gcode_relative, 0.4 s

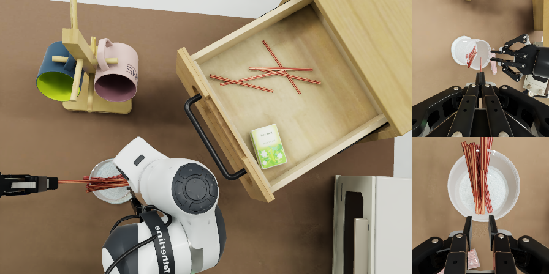R 538 -63 109, -2 34 -94, 100 6 0, 23. L 530 77 215, 4 -61 -79, 5 -79 61, 3. Camera 553 -140 1010, 10 -8 -99, 5 -99 9

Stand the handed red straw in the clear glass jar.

T1 G91 G1 X-1.2 Y-0.9 Z-3.8 A0.0 B0.0 C0.0 S23.1
T2 G91 G1 X0.8 Y-22.8 Z-40.4 A0.0 B0.0 C0.0 S0.4
